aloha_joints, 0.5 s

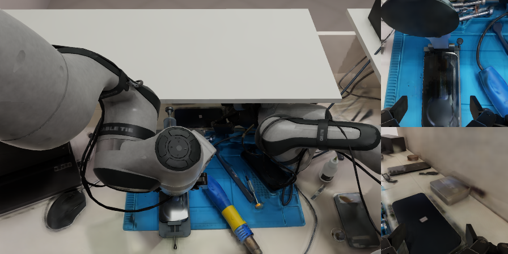R joints -53 90 58 -115 -33 188 -68, 666 -73 24, 49 76 -43, 84 -54 0, 89. L joints -25 6 -10 -150 61 162 -96, 372 40 80, 35 6 -93, 4 -100 -5, 89. Camera -62 1 838, 64 0 -77, 0 -100 0
[-0.438, 0.104, -0.178, -2.626, 1.072, 2.835, -1.679, 1.00, -0.919, 1.574, 1.019, -1.998, -0.574, 3.282, -1.192, 1.00]

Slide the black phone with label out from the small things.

[-0.442, 0.152, -0.138, -2.612, 1.284, 2.890, -1.867, 1.00, -0.919, 1.574, 1.018, -1.998, -0.578, 3.281, -1.189, 1.00]
